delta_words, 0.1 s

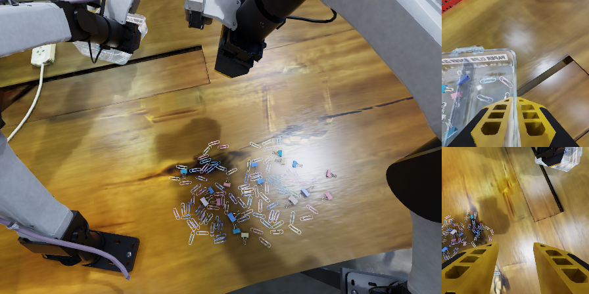R -21 349 322, -54 83 13, 15 -6 99, 44. L -261 474 506, 16 77 62, 94 8 -34, 2. Camera 563, -6 92 38, 100 7 0

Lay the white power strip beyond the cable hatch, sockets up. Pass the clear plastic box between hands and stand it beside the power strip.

R right 2 down 14 away 1 tipnear 1 tipright 1 open 1 L left 36 up 12 away 39 tipaway 2 ccw 12 tipleft 1 close 2
